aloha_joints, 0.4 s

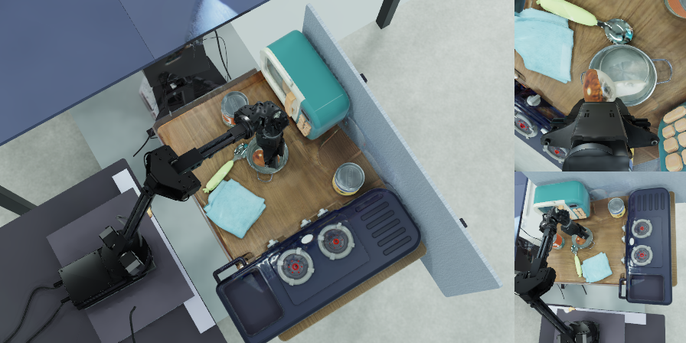R joints 12 33 -11 -16 78 -116, 397 37 81, -10 -36 -93, 73 61 -31, 29. Camera 174 -282 1475, 12 21 -97, 88 -48 0
[0.206, 0.572, -0.183, -0.282, 1.361, -2.021, 0.58]

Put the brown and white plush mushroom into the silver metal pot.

[0.221, 0.615, -0.171, -0.286, 1.330, -1.994, 0.51]
